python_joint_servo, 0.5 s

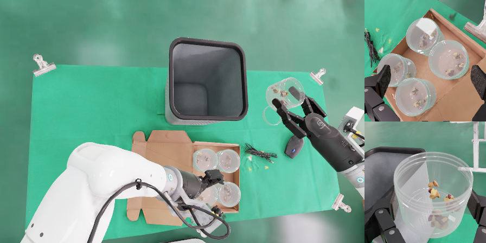R joints 62 -31 -37 80 -35 -23 19, 621 -217 308, 83 52 -22, 48 -85 -22, 80. L joints -112 67 75 -49 65 87 30, 356 -22 183, -23 -62 -75, -61 69 -39, 97. Camera 459 197 850, 16 -22 -96, -6 -98 21
right.servo_j([1.077, -0.540, -0.640, 1.396, -0.604, -0.397, 0.325])
right.gripper.move(0.080)
left.servo_j([-1.956, 1.173, 1.301, -0.857, 1.143, 1.521, 0.522])
left.gripper.move(0.097)

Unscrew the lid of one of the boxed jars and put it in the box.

right.servo_j([1.336, -0.572, -0.828, 1.393, -0.649, -0.439, 0.521])
right.gripper.move(0.062)
left.servo_j([-2.027, 1.249, 1.451, -1.041, 1.210, 1.399, 0.464])
